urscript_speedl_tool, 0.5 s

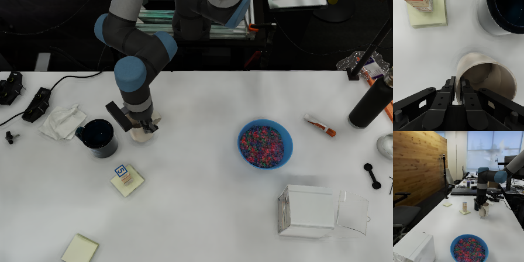R -160 956 500, 0 100 0, -64 0 77, 7. Camera 1060, 0 89 45, 100 0 0

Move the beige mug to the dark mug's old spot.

speedl(in_tool([0.001, 0.000, 0.016, 0.00, 0.00, 0.00]), a=5)
rq_move(255)
